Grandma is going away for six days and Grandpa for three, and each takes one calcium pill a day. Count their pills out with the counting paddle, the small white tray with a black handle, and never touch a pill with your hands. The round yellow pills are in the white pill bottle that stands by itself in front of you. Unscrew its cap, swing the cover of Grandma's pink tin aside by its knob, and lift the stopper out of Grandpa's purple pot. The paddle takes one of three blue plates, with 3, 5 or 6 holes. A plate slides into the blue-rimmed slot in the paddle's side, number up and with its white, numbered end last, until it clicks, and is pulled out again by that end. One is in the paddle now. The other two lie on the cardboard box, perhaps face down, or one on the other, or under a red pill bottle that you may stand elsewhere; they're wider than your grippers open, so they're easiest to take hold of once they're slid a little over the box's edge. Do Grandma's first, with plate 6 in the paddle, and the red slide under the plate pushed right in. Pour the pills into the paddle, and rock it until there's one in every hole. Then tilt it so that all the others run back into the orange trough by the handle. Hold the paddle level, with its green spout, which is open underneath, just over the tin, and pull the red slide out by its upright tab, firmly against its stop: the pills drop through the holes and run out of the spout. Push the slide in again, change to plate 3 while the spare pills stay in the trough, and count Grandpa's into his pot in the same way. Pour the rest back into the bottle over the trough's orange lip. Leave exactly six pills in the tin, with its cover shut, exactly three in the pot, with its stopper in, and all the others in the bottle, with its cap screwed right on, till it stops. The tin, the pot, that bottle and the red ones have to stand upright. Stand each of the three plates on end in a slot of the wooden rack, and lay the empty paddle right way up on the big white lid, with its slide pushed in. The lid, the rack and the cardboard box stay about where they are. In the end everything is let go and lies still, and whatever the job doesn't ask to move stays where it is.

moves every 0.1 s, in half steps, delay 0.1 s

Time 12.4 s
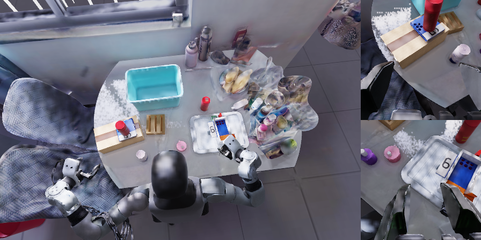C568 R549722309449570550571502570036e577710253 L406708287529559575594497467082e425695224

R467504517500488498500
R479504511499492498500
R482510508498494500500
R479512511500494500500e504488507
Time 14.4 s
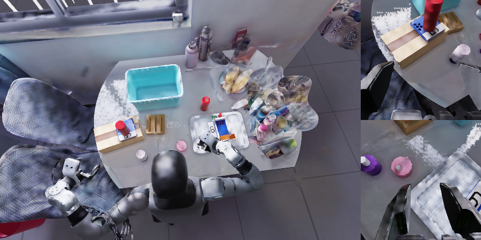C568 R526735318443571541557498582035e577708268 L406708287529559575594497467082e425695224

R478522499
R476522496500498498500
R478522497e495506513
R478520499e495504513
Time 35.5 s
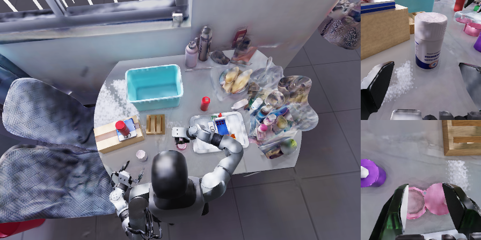C568 R496752325440580501501500600042e559703299 L445755291540522589591500459082e455729218

R498494467499520506500 L512496503
R497496477499514504500 L512496503
R497494477501510504500 L512496503
R500496475501510502500 L510496502
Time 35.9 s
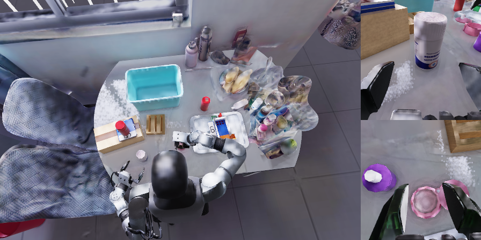C568 R497751320439579506511500599042e562704296 L445755291541522589591500458082e455729218

R500496467499512504500 L510496502
R500496467500512502500 L508496502
R500494467501510502500 L508496502
R502496467501510502500e509524482 L508496502
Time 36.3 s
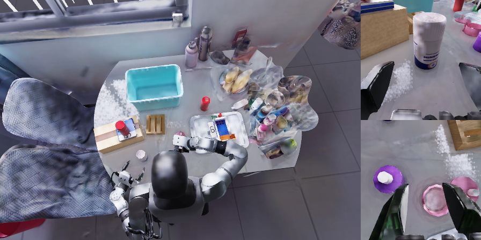C568 R497751314439578510517500599042e564705294 L445755292541522589591500458082e456729218

R501496469499510504500e509524482 L508498502
R498496481500508502500 L506498501
R497494485 L504498501
R499498479500504502500 L504498501
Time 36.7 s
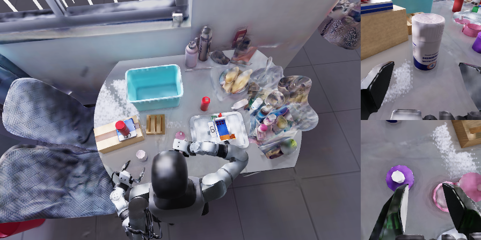C568 R497750310439578513522501598042e565708292 L446755292541522589591500458082e456729218

R499498477 L504498501
R499500477500504502500 L504498501
R500500482 L504498501
R500500482500504502500 L504498501
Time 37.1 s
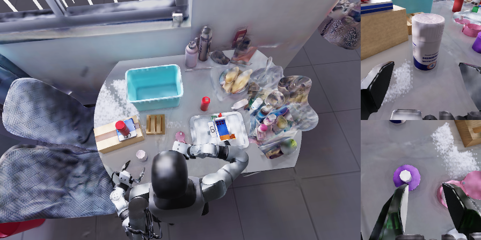C568 R497750307439577515524500597042e565709291 L446755292541522589591500458082e456729218

R498500481
R500500484498504501500
R499500485
R499502485
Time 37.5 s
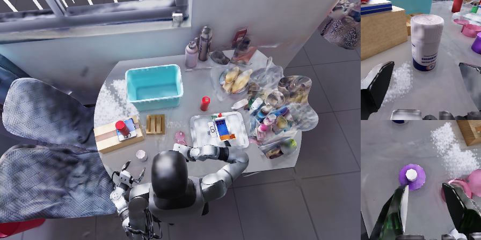C568 R497749304439577516525500597042e566709290 L446755292542521588590500457082e456729218

R499502485
R499502485498502501500
R499502487
R499502487498504501500
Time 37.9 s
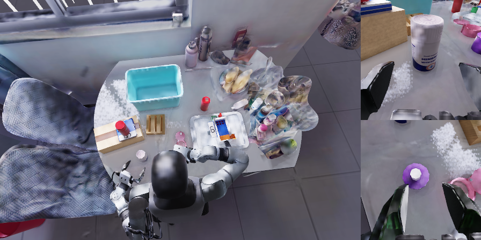C568 R497749303439577516526500597042e566710290 L446755292542521588590500457082e456729218

R499502485
R497502485
R499502485
R499502485498502501500
